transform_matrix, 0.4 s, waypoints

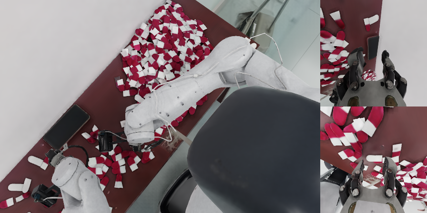R 379 -9 28, 12 9 -99, 72 -69 2, 56. L 510 198 131, 57 4 -82, 82 5 58, 48. Camera 170 105 1192, 18 -22 -96, -78 -63 0
right matrix: 0.683 0.721 0.118 0.379 0.716 -0.693 0.091 -0.009 0.147 0.022 -0.989 0.028; gripper: 0.056
left matrix: -0.064 0.816 0.574 0.510 0.998 0.051 0.039 0.198 0.003 0.576 -0.818 0.131; gripper: 0.048

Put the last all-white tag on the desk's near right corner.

right matrix: 0.707 0.697 0.121 0.379 0.692 -0.717 0.087 -0.009 0.147 0.022 -0.989 0.011
